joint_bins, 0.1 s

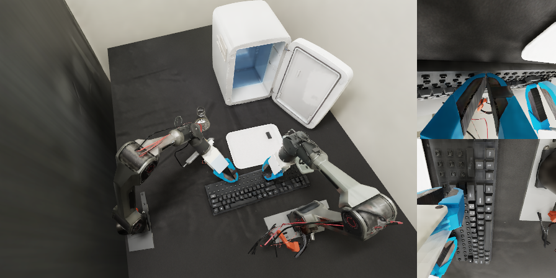R joints 6 72 -46 0 67 -125, 190 -218 46, 1 0 -100, -97 -26 -1, 20. L joints 35 114 -70 -51 61 93, 173 -76 31, -40 -56 -73, 64 -74 22, 0. Camera -135 26 955, 48 0 -88, -2 -100 -2

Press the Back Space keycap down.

128 128 128 128 128 128 36 128 128 128 128 128 128 0
